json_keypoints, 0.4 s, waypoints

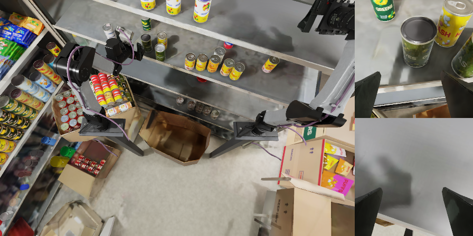R 272 -450 423, 85 -2 -53, -3 -100 -1, 87. L 446 255 80, 87 -43 -23, -44 -90 1, 87. Camera -248 24 881, 33 -1 -95, 2 -100 2
{"right": {"points": [170.4, -447.8, 486.4, 273.5, -396.4, 423.2, 270.4, -503.4, 421.8]}, "left": {"points": [341.4, 306.3, 107.2, 422.7, 206.8, 80.3, 469.5, 302.6, 78.9]}}

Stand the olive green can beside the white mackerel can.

{"right": {"points": [170.4, -447.8, 486.4, 273.5, -396.4, 423.4, 270.5, -503.3, 422.0]}, "left": {"points": [345.1, 300.2, 110.6, 423.5, 198.2, 83.7, 473.4, 292.8, 83.4]}}
